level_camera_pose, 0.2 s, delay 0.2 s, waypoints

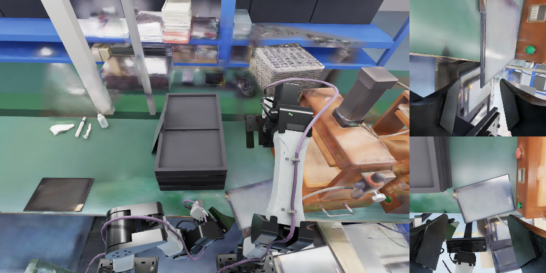R 202 529 426, 2 83 56, 100 -2 0, 87. L 99 841 276, 57 45 69, 50 -85 15, 59. Camera 865, 1 75 66, 100 -1 0
R551632357502583556600498500087 L525710319557545569550415515059

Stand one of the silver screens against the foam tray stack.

R551632357503583556600497500087 L536713320557545569550415514055
